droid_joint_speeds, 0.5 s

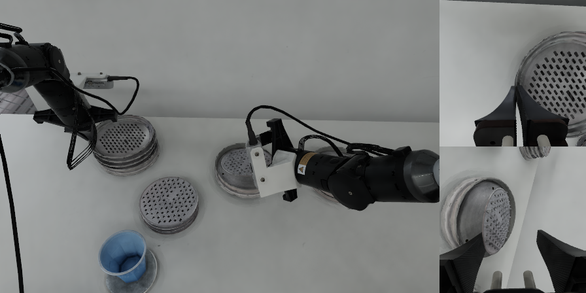R joints 31 106 -48 -7 -19 -85, 398 -56 91, 71 45 -55, 46 29 84, 75. L joints 7 121 -96 -3 54 1, 475 340 71, 26 3 -97, 9 -100 -1, 2. Camera 23 48 496, 70 -3 -71, -1 -100 3

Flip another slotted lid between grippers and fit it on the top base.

[-0.01, -0.22, 0.24, -0.08, 0.07, 0.07, 0.16, -0.11, -0.12, -0.02, -0.10, 0.11, 0.06, 1.00]
